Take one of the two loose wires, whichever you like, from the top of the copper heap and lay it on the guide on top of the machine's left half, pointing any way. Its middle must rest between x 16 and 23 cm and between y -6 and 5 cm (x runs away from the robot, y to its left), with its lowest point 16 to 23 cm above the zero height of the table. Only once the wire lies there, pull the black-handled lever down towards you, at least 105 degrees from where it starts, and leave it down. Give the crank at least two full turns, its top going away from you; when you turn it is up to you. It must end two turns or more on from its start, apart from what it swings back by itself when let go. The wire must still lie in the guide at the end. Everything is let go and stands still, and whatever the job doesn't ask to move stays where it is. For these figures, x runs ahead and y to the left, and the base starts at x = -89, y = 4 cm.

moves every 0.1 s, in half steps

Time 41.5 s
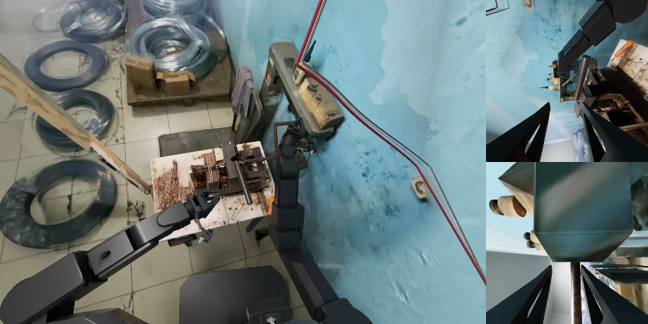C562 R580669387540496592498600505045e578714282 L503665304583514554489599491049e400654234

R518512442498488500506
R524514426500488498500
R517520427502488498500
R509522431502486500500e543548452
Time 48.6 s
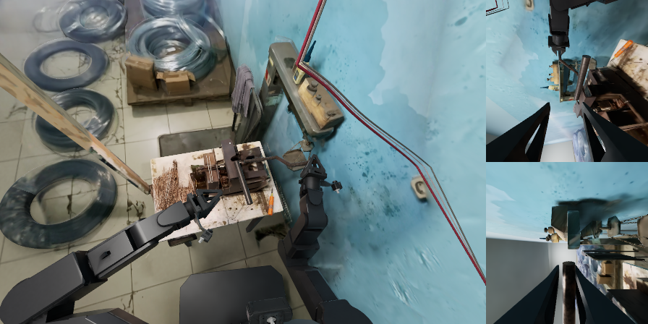C562 R588666347522500597500600500020e589728268 L503665304583514554489599491049e400654234

R485452571504512500490
R485462567504510500494
R485474571502508500500
R484484575502508500500
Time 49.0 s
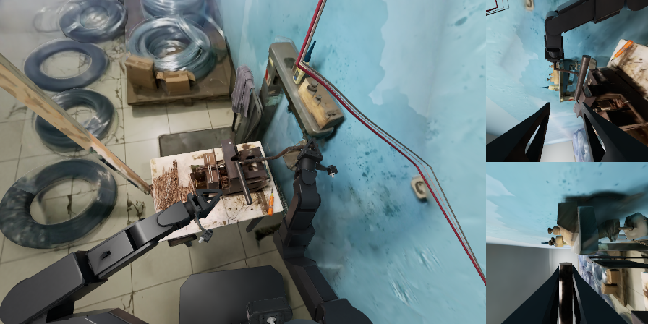C562 R586660361530498595500600502015e583721277 L503665304583514554489599491049e400654234

R485492573500510502500
R485506573500510502500
R484520575500508502500
R485528571498506502500
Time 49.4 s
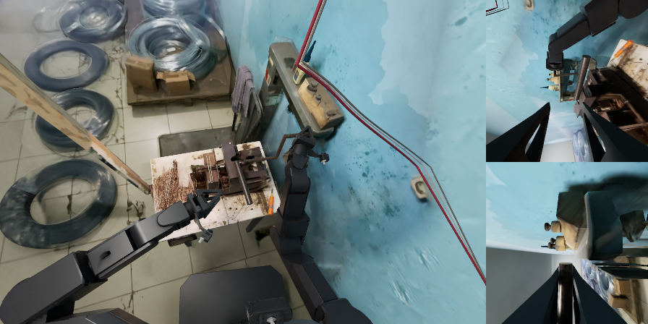C562 R583659374538494592500600506015e579716281 L503665304583514554489599491049e400654234

R487542569498506504500
R487556567498504504500e503490508
R487566565494504503500e511490509
R496554542492502497531
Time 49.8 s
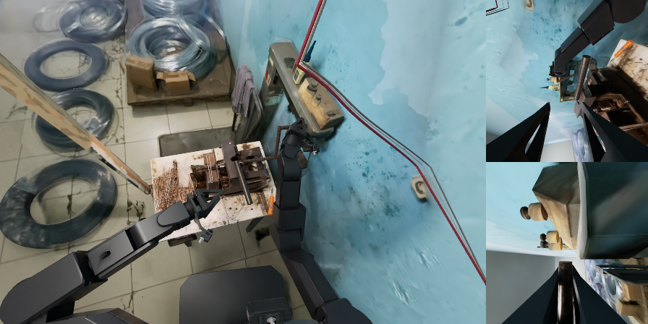C562 R580664385540492591498600509020e578713283 L503665304583514554489599491049e400654234

R504542519490500497531
R512518501496502500519
R514504497
R512500497
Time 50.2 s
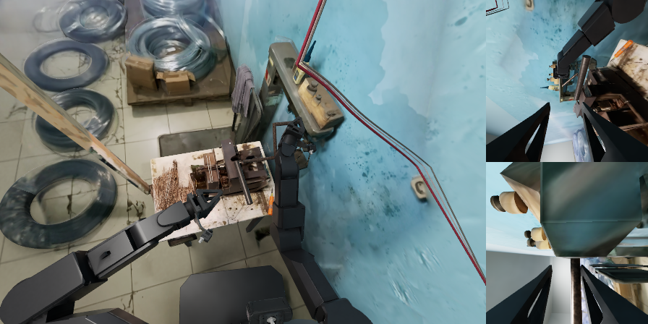C562 R579669387540497592499600504044e578713283 L503665304583514554489599491049e400654234

R512500497
R512500497
R517500468500498500506
R520500438500496500506
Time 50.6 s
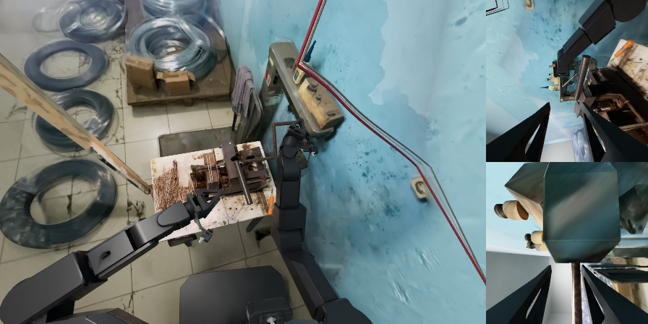C562 R580669386540498591499600503046e579714282 L503665304583514554489599491049e400654234

R521494428504496500500
R513492429504494500500
R512486427504492500500
R511486429504492500500e529528473
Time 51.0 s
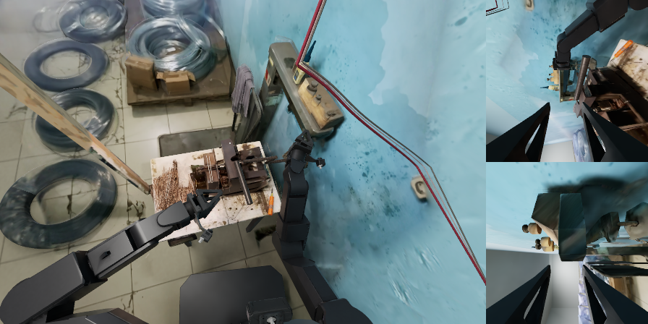C562 R584670371535498594498600503049e583722276 L503665304583514554489599491049e400654234

R511460431502492498500e529508491
R509430431502490496500
R503394436510490501500
R499376448512490501500
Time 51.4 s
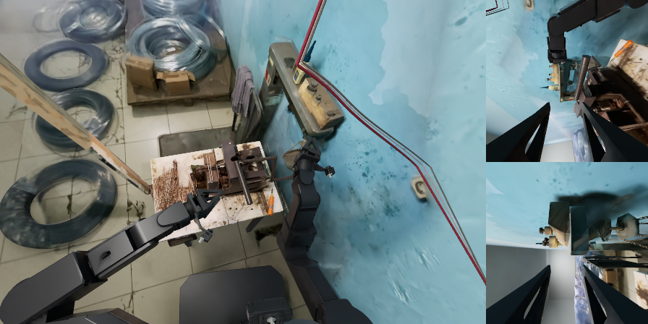C562 R586665360530502595500600498049e587722275 L503665304583514554489599491049e400654234

R499400470512494501500
R503444486512500501500
R500490498
hold
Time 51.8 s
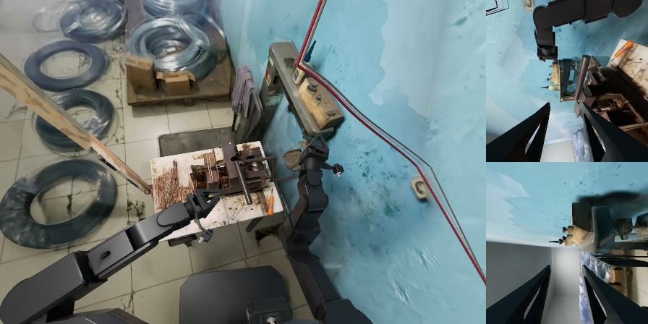C562 R586651356528496596499600504049e588716281 L503665304583514554489599491049e400654234

hold
hold
hold
hold
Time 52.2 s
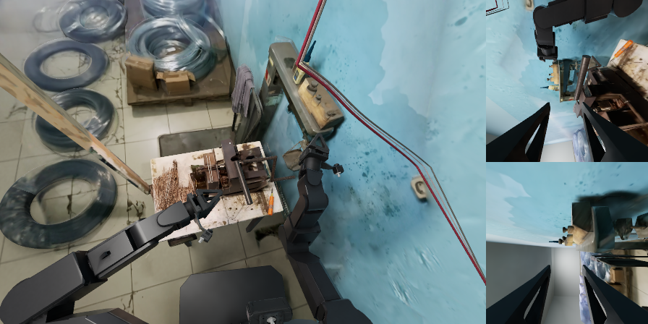C562 R586651356528496596499600504049e588716281 L503665304583514554489599491049e400654234

hold
hold
hold
hold
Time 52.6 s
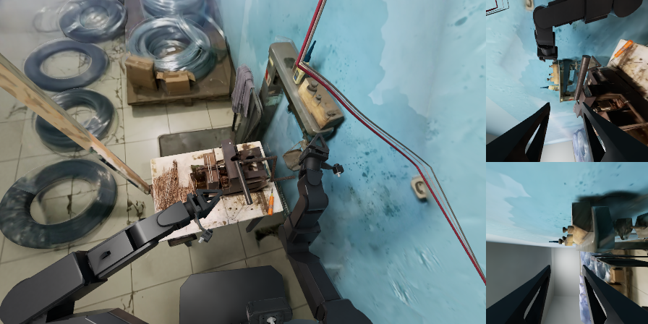C562 R586651356528496596499600504049e588716281 L503665304583514554489599491049e400654234

hold
hold
hold
